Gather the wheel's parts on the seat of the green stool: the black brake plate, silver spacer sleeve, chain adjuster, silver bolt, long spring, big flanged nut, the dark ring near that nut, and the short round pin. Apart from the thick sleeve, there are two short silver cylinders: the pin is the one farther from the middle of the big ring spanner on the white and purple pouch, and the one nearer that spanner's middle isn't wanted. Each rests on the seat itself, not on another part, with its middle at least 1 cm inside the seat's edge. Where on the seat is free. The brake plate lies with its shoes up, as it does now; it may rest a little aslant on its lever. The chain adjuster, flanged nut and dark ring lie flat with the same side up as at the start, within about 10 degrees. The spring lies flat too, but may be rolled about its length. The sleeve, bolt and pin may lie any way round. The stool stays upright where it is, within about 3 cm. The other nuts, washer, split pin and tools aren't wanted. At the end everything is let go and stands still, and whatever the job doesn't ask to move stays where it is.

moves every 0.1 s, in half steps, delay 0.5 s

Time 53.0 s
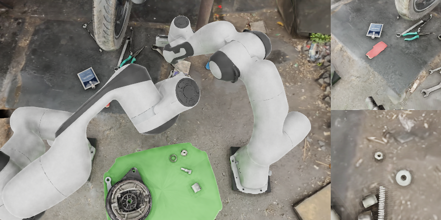C566 R517785477492596526600509497017e567672378 L494691342466585541578501563016e406663268

L540518379510504507490
L539520377510502507490e549540485
L539522374508502506490e557546485
L539532377508500506490
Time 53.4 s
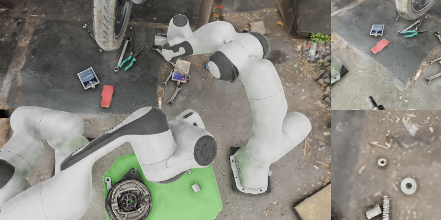C566 R517785478492596526600509497017e567675380 L501695315464578551581500558016e407668265

L539538380507500505490
L534556395504498504490
L529572408504498504490
L516582450
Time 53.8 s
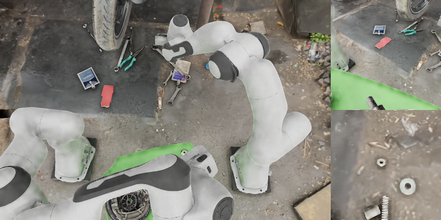C566 R517785479492596526600509497017e567675380 L508700290462573557583500556016e414674262

L508578479
L499554499
L499536496
L499514496
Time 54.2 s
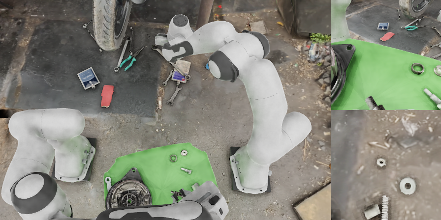C566 R517785479492596526600509497017e567675380 L514712268459569560583500556016e424682261

L500506497
hold
hold
L502500496
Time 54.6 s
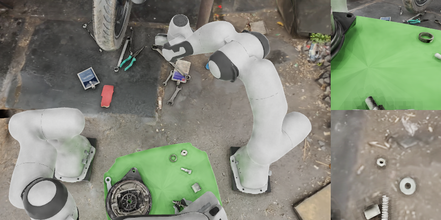C566 R517785479492596526600509497017e567675380 L515725266458568560583501556016e426688260

hold
hold
hold
hold
hold
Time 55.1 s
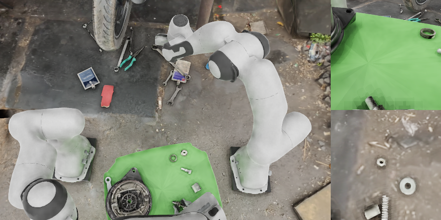C566 R517785479492596526600509497017e567675380 L515725265458568560583501556016e426688259

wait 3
R500510511 L500500500500500500518
R501520521 L500500500500500500518
R499532531503500503500 L500500500500500500518
R497534532
R498536524 L500476497
R496536517501500501500 L502454496
R495532507 L503416492499500499500
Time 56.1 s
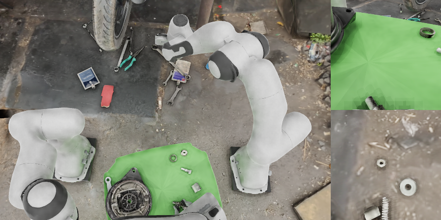C566 R517787480492596526600509497017e567677381 L516725265459568560583500556034e426689259

R494526503 L503396492496500498500
R496518498 L478386493494500497500
R496512498 L452390495493500495500
R499506499 L414416498492502494500
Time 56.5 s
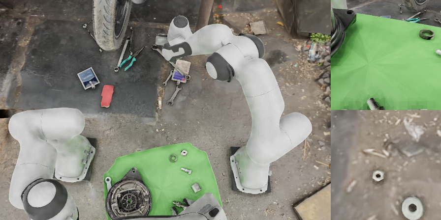C566 R517795485491596527599511497017e567685385 L516721265459568560583500556035e427686260

L392438501493502493500
R499498501500502500483 L379464511493500493500e361480482
R499500501500502500483 L379476513492500494500e363492490
R500500500501500499493 L379482516492500494500
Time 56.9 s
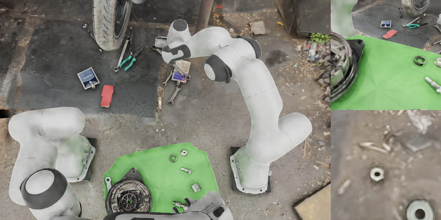C566 R516799485490596527599511497017e566688386 L512698263460572557582501557035e424678263

R500500500501500499493 L379486516492500494500
R500500500500500500493 L385486516492502494500
L390488517495502494500
L417492514
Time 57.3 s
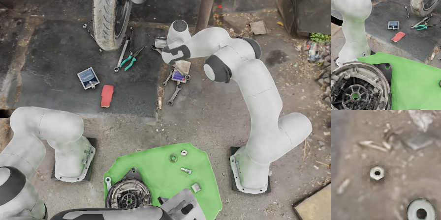C566 R516799485490596527599511497008e566689386 L488687264464577553583500556035e401672263

L439494510499500499500
L477500508
L497502508e500508494
L506504503e507508493
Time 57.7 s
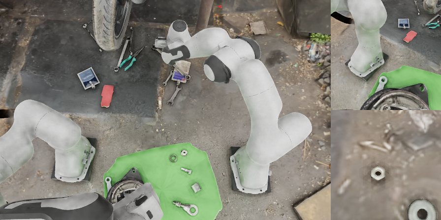C566 R516799485490596527599511497008e566689386 L464683266468582548583500556035e378672265

L504504502
hold
hold
hold
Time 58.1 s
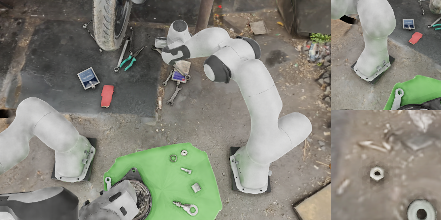C566 R516799485490596527599511497008e566689386 L456682267468582547583500556035e369674267

hold
hold
hold
R501496504506500497493
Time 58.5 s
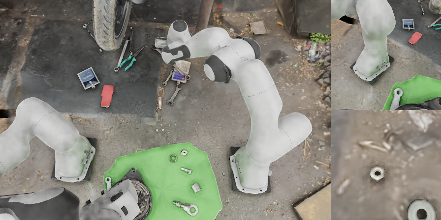C566 R516799485490596527599511497008e566689386 L456683267468582547583500556035e370675266

R502492509510502496493
R504486510514502495493
R505482509516502494493
R504466504512502495493
R500454497506502495493
R500440489
R505436482
R505424455501494499493
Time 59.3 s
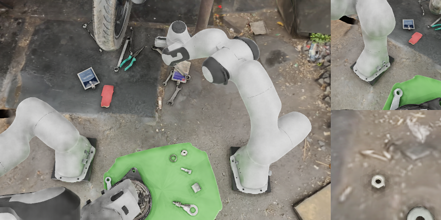C566 R517797488493593535600508497008e564687384 L456683267468582547583500556035e370675266

R503412432501490499493
R498414404501484499493
R499426392501480499493
R498440385501478501493
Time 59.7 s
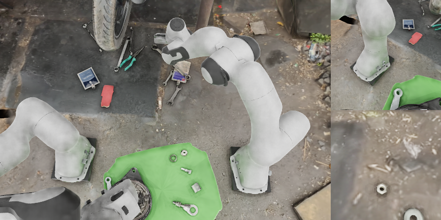C566 R516786486495592538600507497008e563678378 L456683267468582547583500556035e370675266

R499440384501476501493
R498442382501474499493
R498446382501472499493
R495448382501472501493
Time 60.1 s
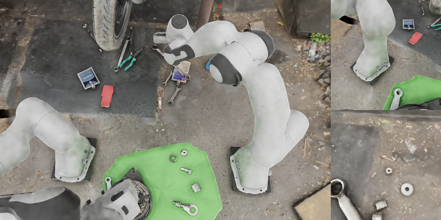C566 R515768469492592537599505509008e567660367 L456683267468582547583500556035e370675266

R496446384501472501493
R496446384500470500493
R495448382500468500493
R495448382500468500493
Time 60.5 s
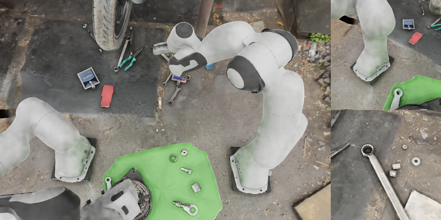C566 R513756444485592536596504529008e576645352 L456683267468582547583500556035e370675266

R495448382500470500493
R495448382500468500493
R495448382500468500493
R496448384500468500493
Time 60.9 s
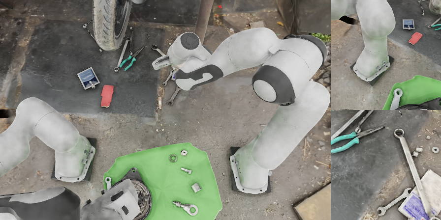C566 R511745420477592532586504551008e588635337 L456683267468582547583500556035e370675266

R495448382500468500493
R493450384499468501493
R495452382497468500493
R494456381499468499493
